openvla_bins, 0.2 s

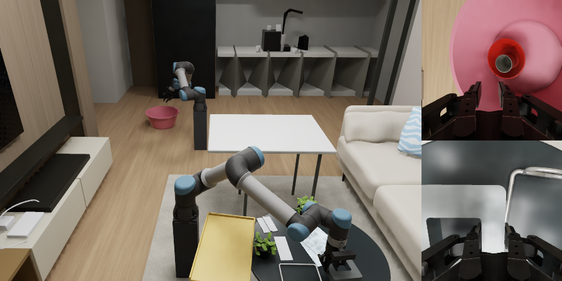R 526 562 1406, 0 90 44, -99 5 -9, 28. L -567 -498 4016, -49 84 24, 82 36 44, 26. Camera 619, 0 -89 -45

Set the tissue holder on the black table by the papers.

150 132 135 128 119 124 1 128 128 128 128 128 128 78
